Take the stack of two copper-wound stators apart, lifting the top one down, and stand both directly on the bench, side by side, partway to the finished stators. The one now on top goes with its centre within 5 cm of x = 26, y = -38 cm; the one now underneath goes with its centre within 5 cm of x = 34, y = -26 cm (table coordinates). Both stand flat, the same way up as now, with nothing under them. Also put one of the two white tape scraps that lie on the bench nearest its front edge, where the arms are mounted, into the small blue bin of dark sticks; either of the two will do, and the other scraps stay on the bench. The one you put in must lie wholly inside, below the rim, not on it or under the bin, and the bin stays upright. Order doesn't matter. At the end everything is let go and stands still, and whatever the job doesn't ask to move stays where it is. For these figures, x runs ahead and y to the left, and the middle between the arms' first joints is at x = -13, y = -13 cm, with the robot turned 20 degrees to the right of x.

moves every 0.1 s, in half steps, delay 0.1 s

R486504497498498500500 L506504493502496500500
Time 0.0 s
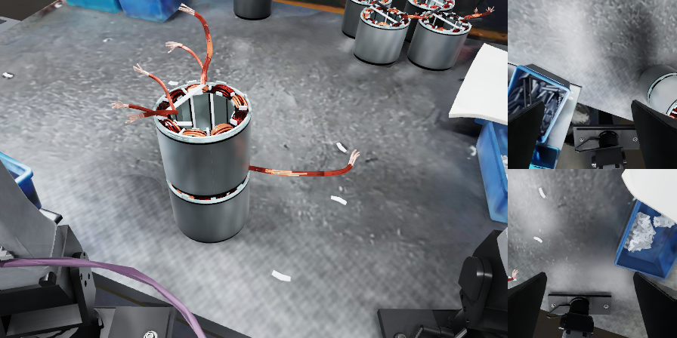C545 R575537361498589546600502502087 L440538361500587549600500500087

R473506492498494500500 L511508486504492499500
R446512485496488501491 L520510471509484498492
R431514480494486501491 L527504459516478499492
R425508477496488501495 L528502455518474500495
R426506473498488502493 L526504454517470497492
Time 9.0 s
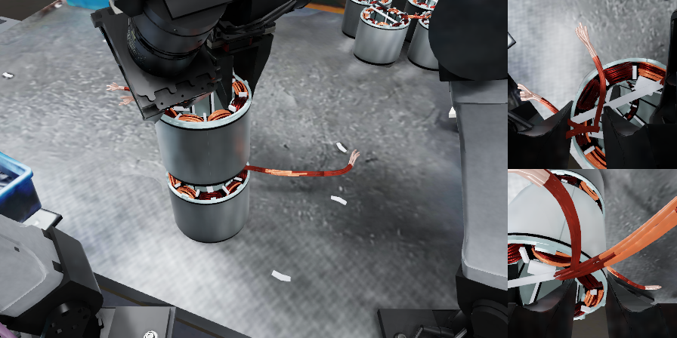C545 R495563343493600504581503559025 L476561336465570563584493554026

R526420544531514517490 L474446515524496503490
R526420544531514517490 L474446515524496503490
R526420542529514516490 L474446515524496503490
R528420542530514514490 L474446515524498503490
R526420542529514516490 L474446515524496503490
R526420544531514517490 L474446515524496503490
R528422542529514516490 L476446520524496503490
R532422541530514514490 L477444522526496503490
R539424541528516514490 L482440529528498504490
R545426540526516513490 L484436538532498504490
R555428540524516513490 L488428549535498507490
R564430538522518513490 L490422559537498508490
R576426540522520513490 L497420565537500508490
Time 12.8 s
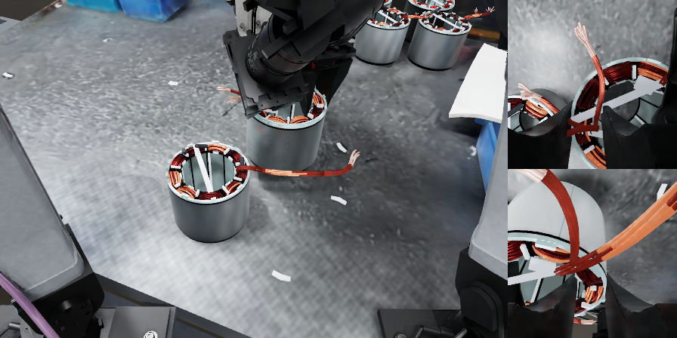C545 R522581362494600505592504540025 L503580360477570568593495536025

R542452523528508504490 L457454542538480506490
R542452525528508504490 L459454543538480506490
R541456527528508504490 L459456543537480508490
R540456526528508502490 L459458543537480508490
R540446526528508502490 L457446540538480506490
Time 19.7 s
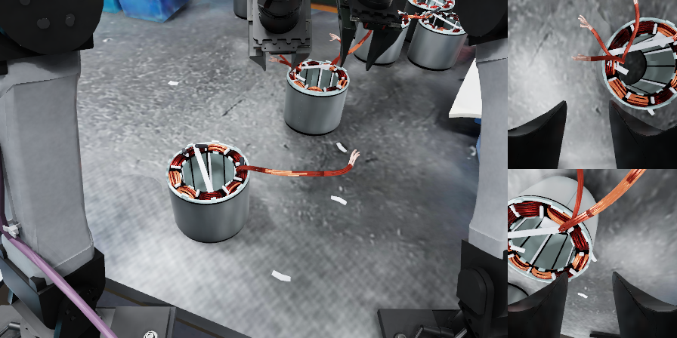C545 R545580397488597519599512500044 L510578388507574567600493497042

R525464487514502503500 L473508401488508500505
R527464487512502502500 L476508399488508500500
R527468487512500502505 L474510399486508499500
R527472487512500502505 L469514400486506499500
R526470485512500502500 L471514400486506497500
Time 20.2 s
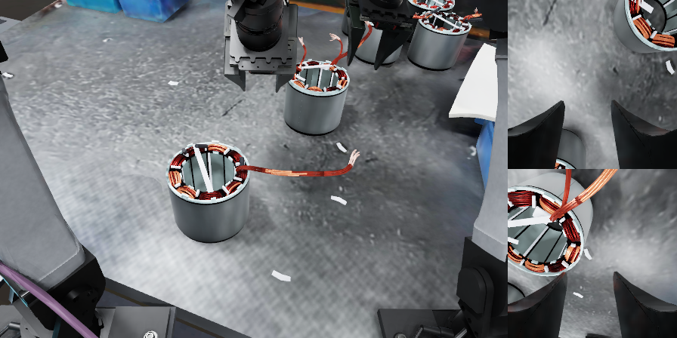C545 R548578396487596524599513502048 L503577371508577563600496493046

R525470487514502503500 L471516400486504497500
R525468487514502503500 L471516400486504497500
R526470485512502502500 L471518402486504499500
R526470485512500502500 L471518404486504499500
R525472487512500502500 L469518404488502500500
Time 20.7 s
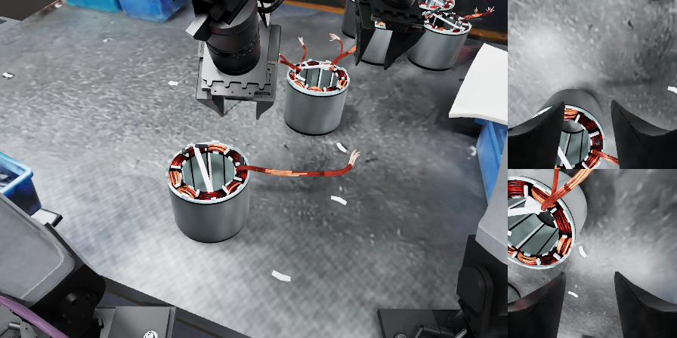C545 R551577394486595527599514503049 L496577353509580559599497489046

R525472487512500502500 L468518406488502500500
R523474486512502502500 L466520405488502500500
R523474486512502502500 L465520411487500502500
R521474486512502502500 L467522420487498502500
R519474488510500502500 L476522438490498500500
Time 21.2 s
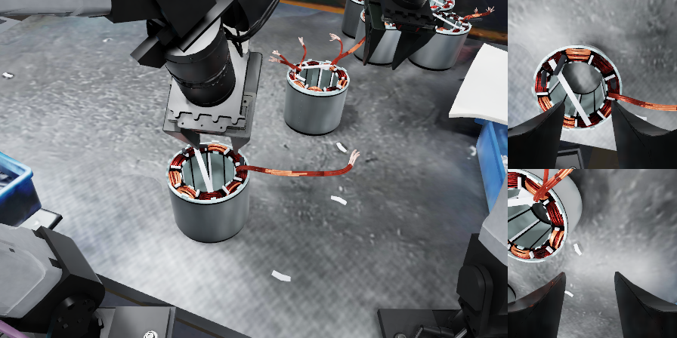C545 R554575392485594531599515504049 L490577336510583554599498485046

R517476489510502502500 L478524447491496502500
R514480493508502502500 L479526451491498502500
R514480493508502502500 L481528455491496502500
R513480495508502502500 L481526461491496502500
R513480495508502502500 L482524466491496502500
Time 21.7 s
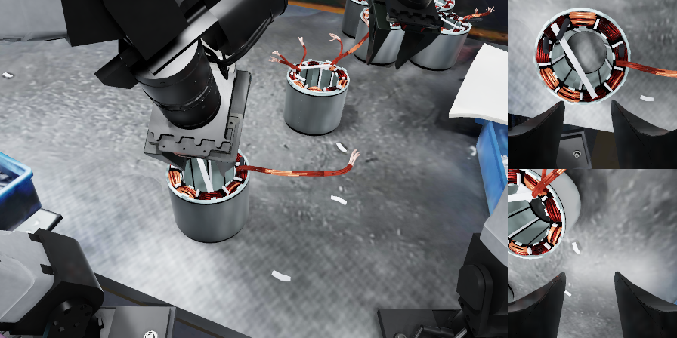C545 R554575391484593532599515505049 L487578329510584553599498484046

R511480494508504502500 L484524468491496502500
R512478492506504501500 L484524468493498503500
R512478492506504501500 L484524468493498505500
R511478494508504502500 L482524470491498504500
R511478494508504502500 L484524476493496503500
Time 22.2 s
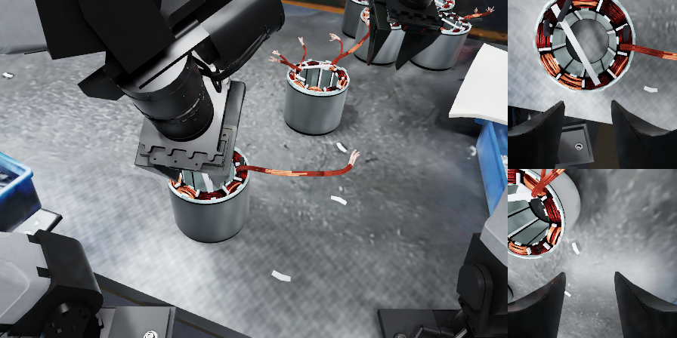C545 R554575391483593532599516505049 L486578326510585552599499484046

R512478492506504501500 L488522479493496503500
R513478495506504501500 L489522482493496503500
R513480495506504501500 L489522483493498503500
R513480495506504501500 L489522485493498505500
R511480494506504501500 L489522485493498505500
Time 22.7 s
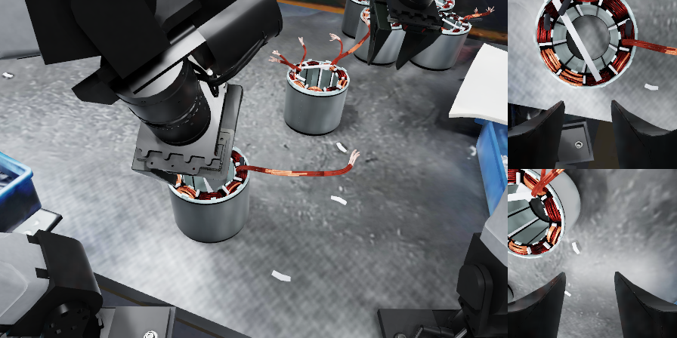C545 R555575391483593532599516505049 L485579325510585552599498484046

R511480494506504501500 L489520485493498505500
R511480494506504501500 L491520486493498505500
R511480494506504501500 L491520486493498503500
R511480494506504501500 L491520486493498503500
R509482494506502501500 L491520486493498505500
R505490497 L491520486493498505500
L491520486493498503500
L491520486493498503500
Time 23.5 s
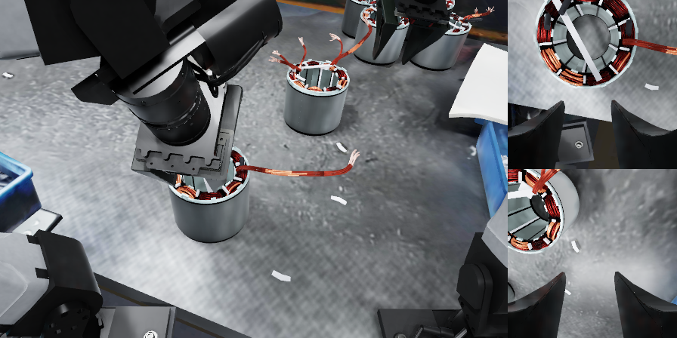C545 R556572390483592535599516504049 L485579325510585552599498484046

L491520486493498505500
L491520486493498505500
L491520486493498503500
L491520486493498503500
L491520486493498505500
L491520486493498505500
L491520486493498503500
L491520486493498503500
L491520486493498505500
L491520486493498505500
L491520486493498503500
L491520486493498503500
L491542484493498505500
L491564482493498505500
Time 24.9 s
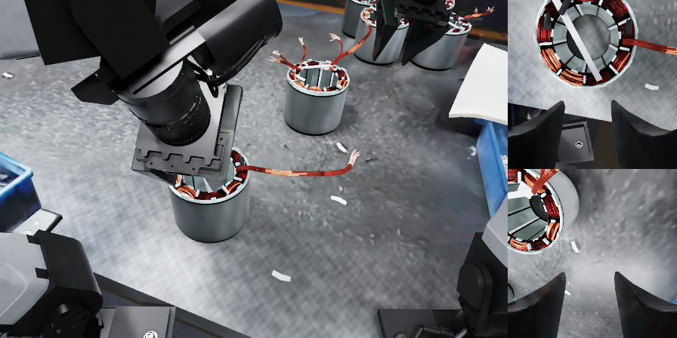C545 R556572391483592535599516505049 L485580325509585552599499484046

L493582482493496503500
L493584484493496503500
L493562496496496501500
L494542509495496503500
L494522517499496504500
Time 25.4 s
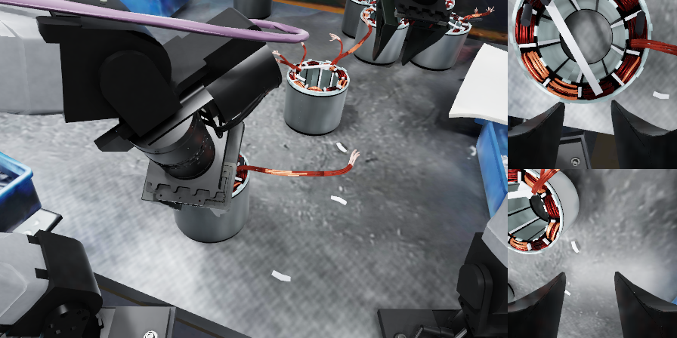C545 R556572391483592535599516505049 L487590325510585552599497485046

L489514522501496504500
L491506533507494504500
L494500542511492504500
L496496550514492503500
L501492557514494501500
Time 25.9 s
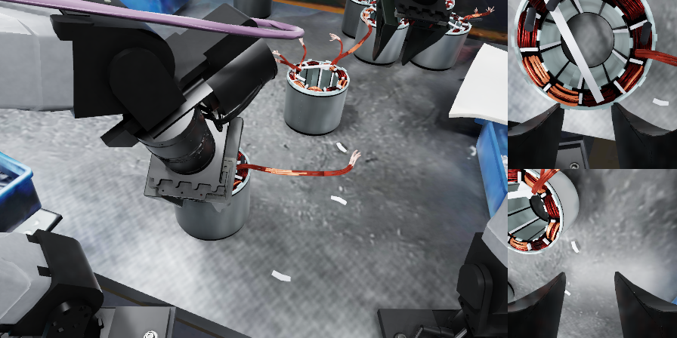C545 R556572391483592535599516505049 L486591328509585551599498486047

L502492562514494501500
L501492566512494502500
L501490567512494502500
L502490570510496502500
L501488574510496502500
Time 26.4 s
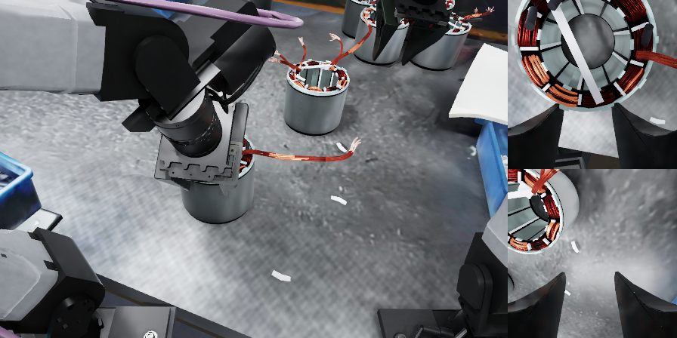C545 R556572391483592535599516505049 L487591336509585552599498487048

L503488576510496502500
L503488576510496502500
L503488576510496502500
L502486578510496500500
L504486578510496500500
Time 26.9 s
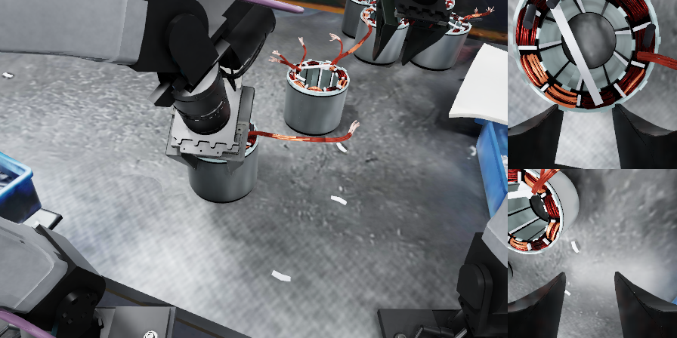C545 R556572391483592535599516505049 L489592346508585551599499487048

L504484580510496500500
L506482581511496498500
L506484581511496498500
L507482583511496498500
L507482583511496498500
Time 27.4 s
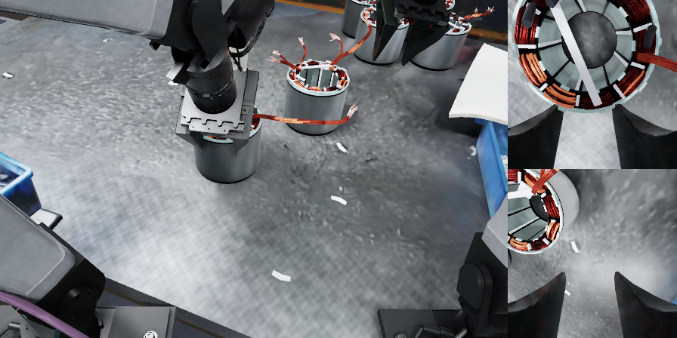C545 R556572391483592535599516505049 L490592357507586551599500486048

L507482583511496496500
L507482583511496496500
L506484583511496496500
L507484585511496496500
L507484585511496496500
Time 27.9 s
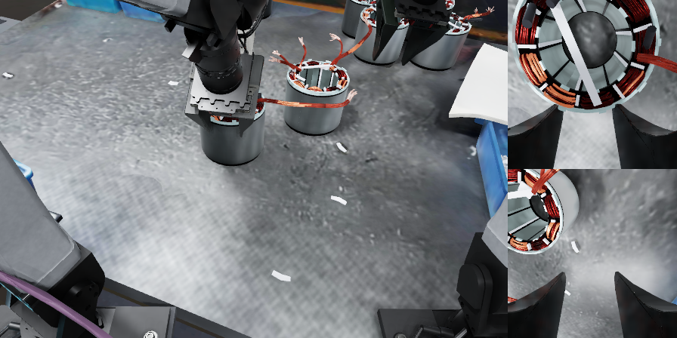C545 R556572391483592535599516505049 L492592367507586551599500486048

L507484587511496496500
L505486585511496496500
L505486585511496496500
L505486585509496496500
L505486585509496496500
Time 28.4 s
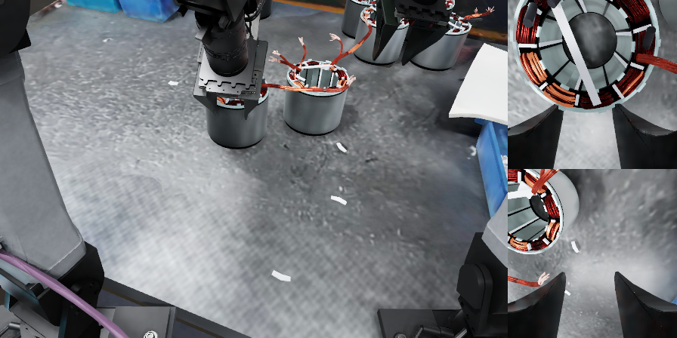C545 R556572391483592535599516505049 L494592378507586551599500486048

L505486587509496496500
L505488585511496496500
L505488585511496496500
L503488584509496496500
L502488582509496496500
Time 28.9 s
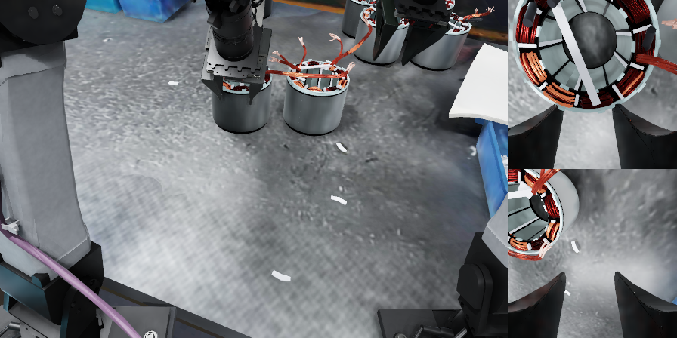C545 R556572391483592535599516505049 L495592389507586551599500486048

L500490569509496496500
L500490561509496496500
L497490556509496496500
L497490555509496496500
L499490555509496496500
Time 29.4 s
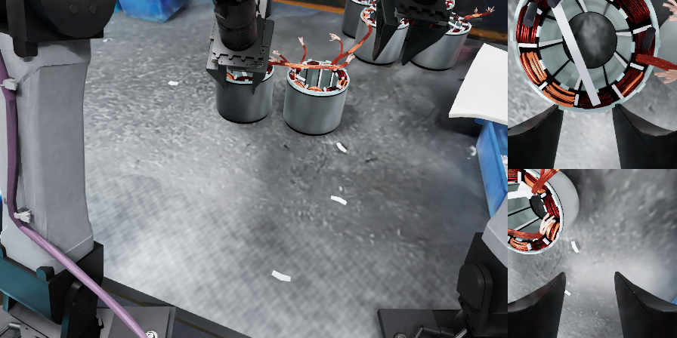C545 R556572391483592535599516505049 L496592395507586551599500486048

L497492553509496496500
L497492553509496494500
L497492553509496494500
L496494548509496496500
L497494544509496496500
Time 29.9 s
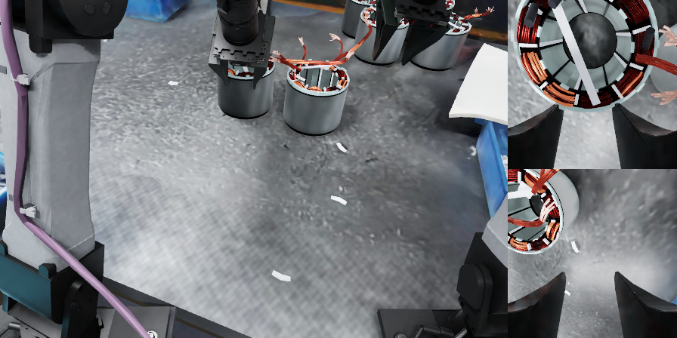C545 R556572391483592535599516505049 L497591399507585552599500486048

L496494538507496495500
L495494536507496495500
L495494534507496495500
L495494534507496495500
L495494534507496495500
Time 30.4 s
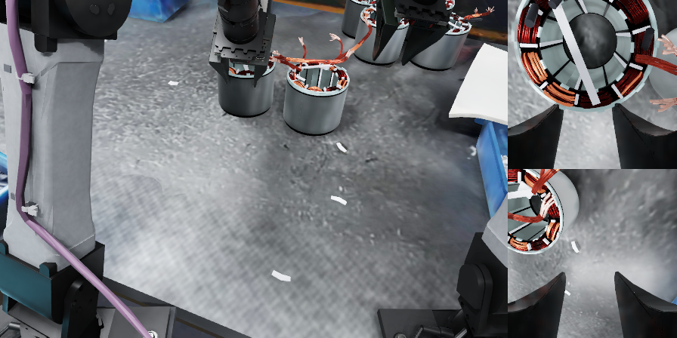C545 R556572391483592535599516505049 L497591399507585552599501486048

L495496534507496495500
L495496534509496496500
L494490511507496495500
L494484489507496495500
L497484463507512497500
L498482438502526502500
L507486418497540505500
L516498413493550507500
L527512406491556506500
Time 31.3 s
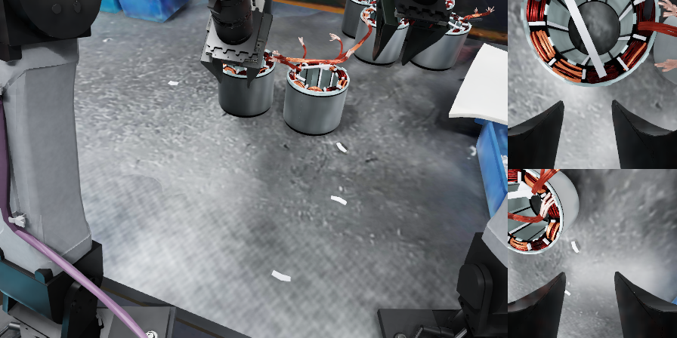C545 R556572391483592535599516505049 L495588392510584554597505474048

L532516402489558506500
L532516402489558506500
L532514404489558506500
L530514402489558506500
L527518399487558505500
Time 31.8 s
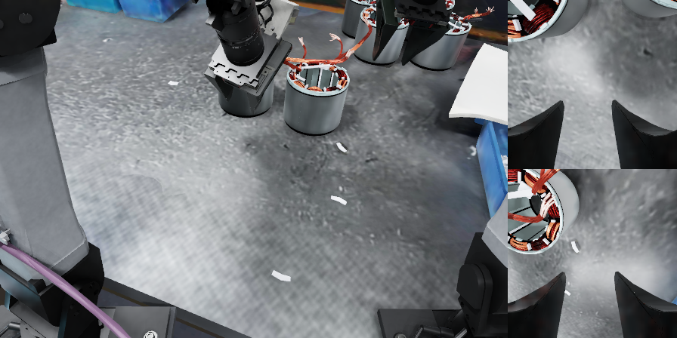C545 R556572391483592535599516505049 L499590376520587545582510444048

L527518399487558505500
L525518399487558505500
L525518397487556505495
L523520397487556505495
L523520399485556505495
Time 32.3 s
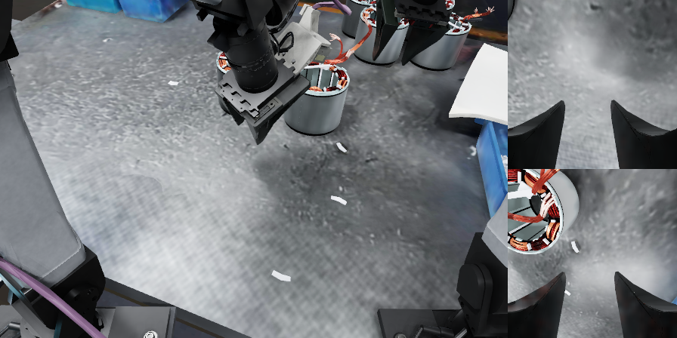C545 R556572391483592535599516505049 L503592360527591533558512419043

L521520398484556507500
L521520398484556507500
L521520398484556507500
L519520398485554505500
L517520399485554505500
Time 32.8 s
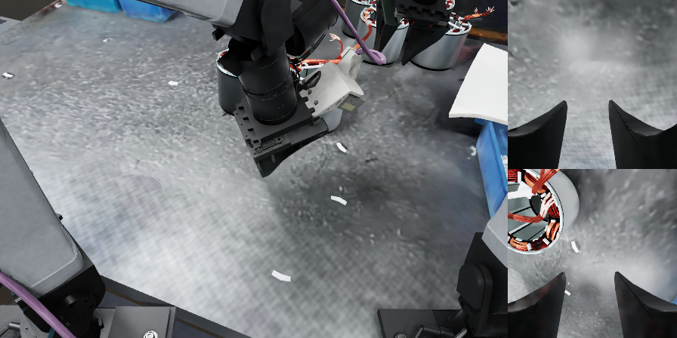C545 R556572391483592535599516505049 L508594345528594519526511404041

L513520397484552507500
L513520398484552507500
L513522398484552507500
L511522398484552509500
L506524403482548509500
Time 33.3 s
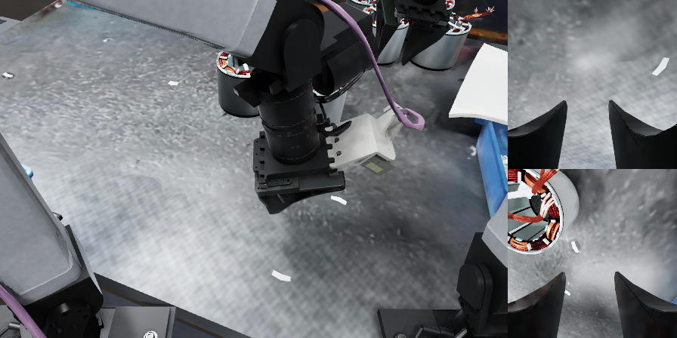C545 R556572391483592535599516505049 L512597329525597506492508401041

L503528415482542507500
L497530426482536507500
L492526441484524507500
L490528447484518507500
L488532451484516509500
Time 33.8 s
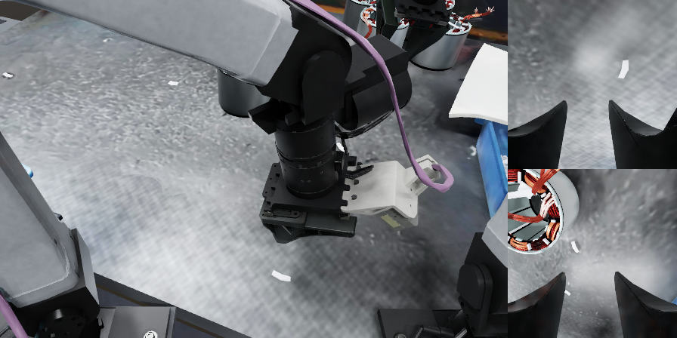C545 R556572391483592535599516505049 L515598320524597500472507404041

L488536449484514509500
L488536451484514509500
L487534454484512507500
L490532457485512505500
L490532457485510505500
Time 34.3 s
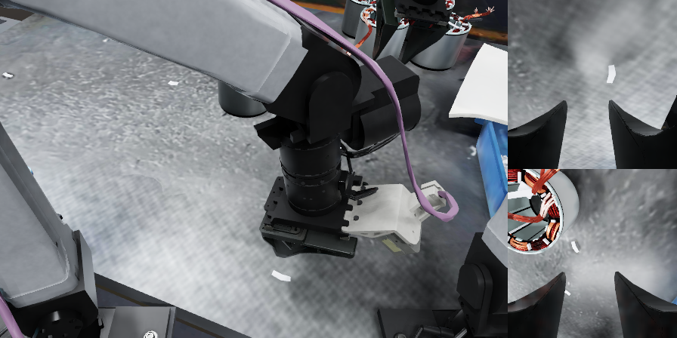C545 R556572391483592535599516505049 L515600317521598497465505407041

L490530457485510505500
L487526463487508505500
L486522467487506505500
L488522471487504505500
L488522471487502505500
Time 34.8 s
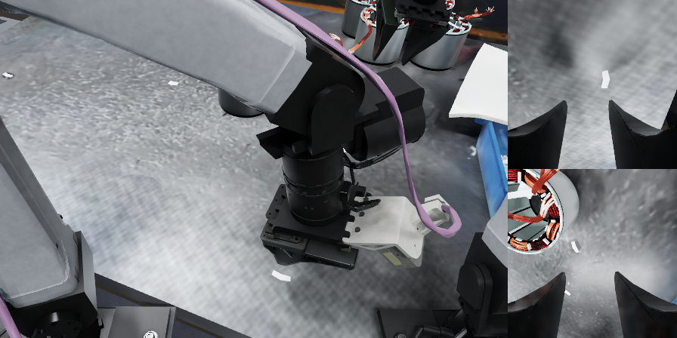C545 R556572391483592535599516505049 L515601315520598496462504408041

L488522471487502505500
L488520471487502505500
L487520473487502505500
L487518473487502503500
L487518473487502503500
L487518473487502503500
L487518473487502503500
L487518473487502503500
L487518473487502503500
L491514476489502504500
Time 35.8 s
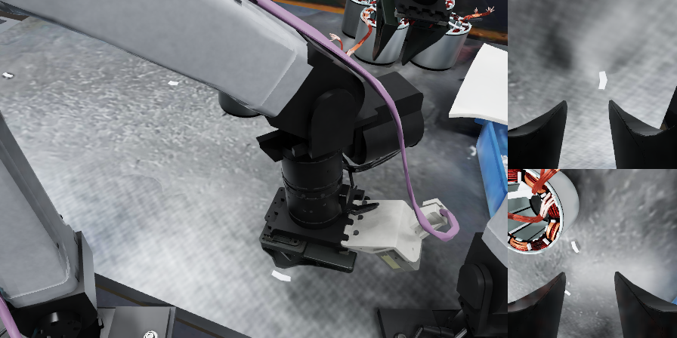C545 R556572391483592535599516505049 L514603314519598494462501408041

L495510483491502502500
L496506489
L495506493
L495504495
L495504495
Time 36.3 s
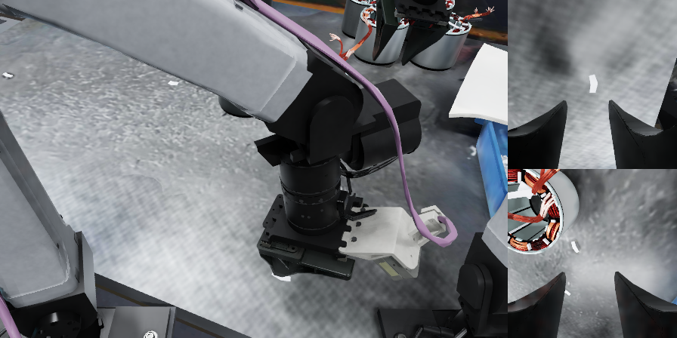C545 R556572391483592535599516505049 L514604312519598491461499408041

L495504495
L495504497
L495504497
L495504495
L495504495
L495504495
L491520494
L486536491498496502500
L486546491
L487546491
L491538492
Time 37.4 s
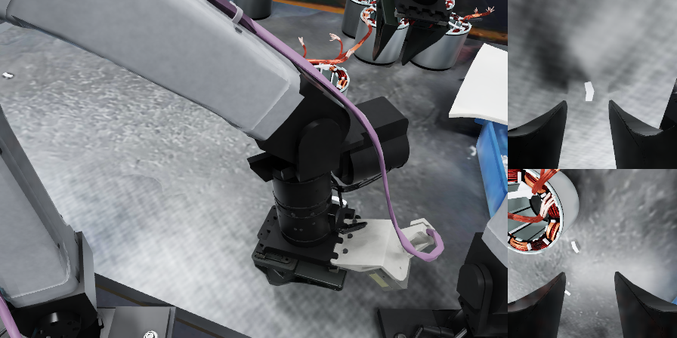C545 R556572391483592535599516505049 L513610311519598491461499408041

L493530494
L497522495
L495524495
L495524495497496504460
L495524495497496504460
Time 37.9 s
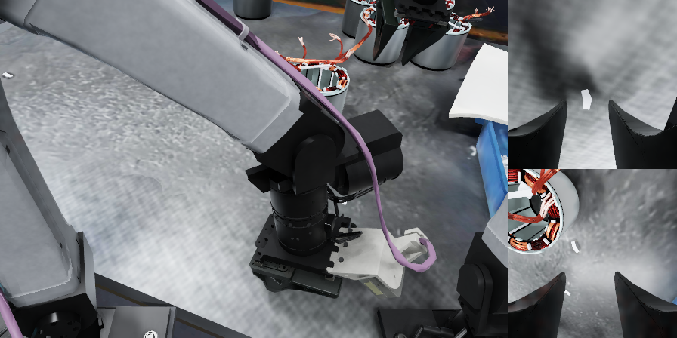C545 R556572391483592535599516505049 L512612310519598490462498408019

L494522499500498502482
L492520500501498504494
L492522500501498504494
L493522503501498504494
L494506501
L494490501
L493464503
L497436504
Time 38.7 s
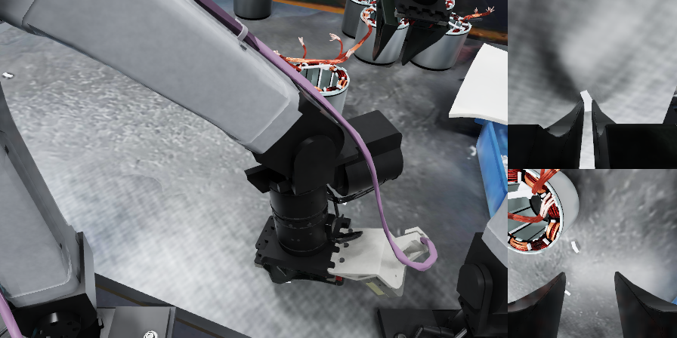C545 R556572391483592535599516505049 L510611309516598488462495408008

L516438509505500495494
L532450515509500486494
L520470512506500489494
L513478509506498493494
L513478509505498495494
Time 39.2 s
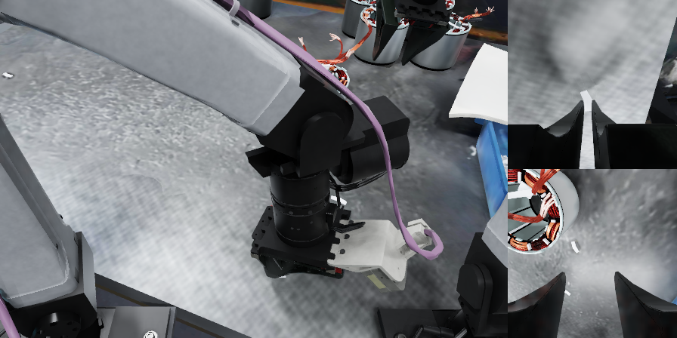C545 R556572391483592535599516505049 L510606309516598488462494408008

L513478509505498495494
L512478511506498493494
L514478511506498493494
L512478511506498493494
L513478509506500493494
L513478509506500493494
L512478511506498493494
L513478509506498493494
L513478509506498493494
L512478511506498493494
L512478511506498493494
L513478509506498493494
L513478509506498493494
L512480511506498493494
L512480511506498493494
L512480511505498495494
L513480509505500495494
L512480511506498493494
L512480511506498493494
L513480509505498495494
L504474519507494495494
L494470529509488496494
L476460548511478496494
L460454565515468499494
L460458565515468499494
L456460565516468501494
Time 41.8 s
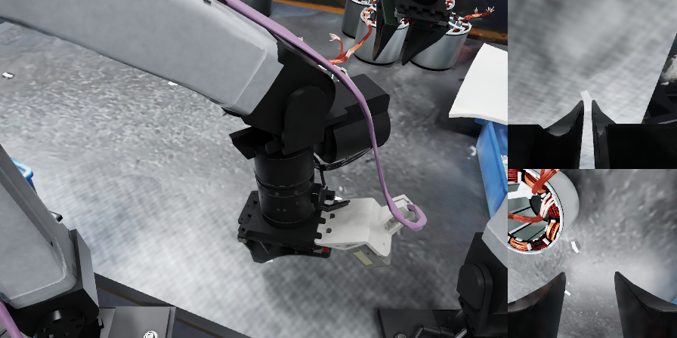C545 R556572391483592535599516505049 L504602315515598492472496404008

L448458565516464503494
L444458566516464503494
L442456566518462502494
L438456563518462502494
L437456559518464502494
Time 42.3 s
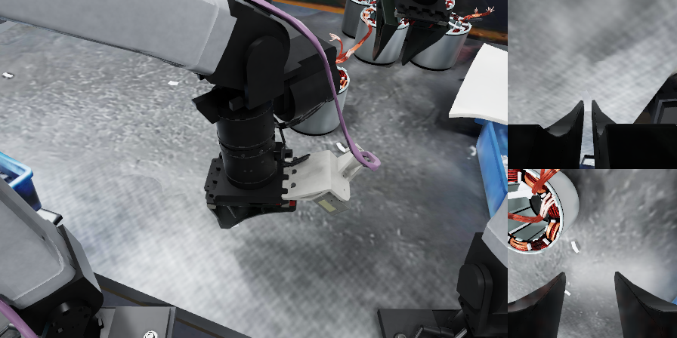C545 R556572391483592535599516505049 L492597325512599500494501400008

L432456553518464504494
L426456550517464506494
L429458549517466506494
L425458546519466506494
L422456543519464506494
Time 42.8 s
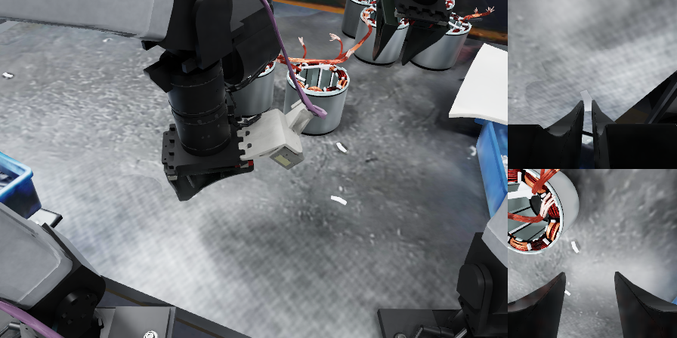C545 R556572391483592535599516505049 L478593331508599507517505402008

L422456541519466506494
L417458536519468508494
L414460533519468508494
L416462532519470508494
L413466525516470509494
